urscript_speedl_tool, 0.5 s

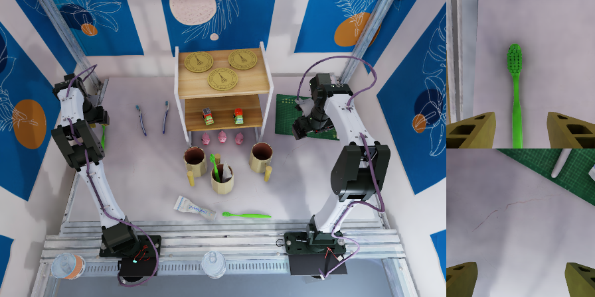R 299 799 524, 1 99 14, 94 -5 33, 67. L -521 895 632, -2 99 12, 98 0 17, 38. Camera 960, -1 87 50, 100 1 0

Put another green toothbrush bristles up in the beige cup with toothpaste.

speedl(in_tool([0.000, 0.000, 0.000, 0.00, 0.00, 0.00]), a=5) # right
rq_move(71) # right
speedl(in_tool([-0.001, 0.000, 0.001, 0.01, -0.01, 0.00]), a=5) # left
rq_move(148) # left
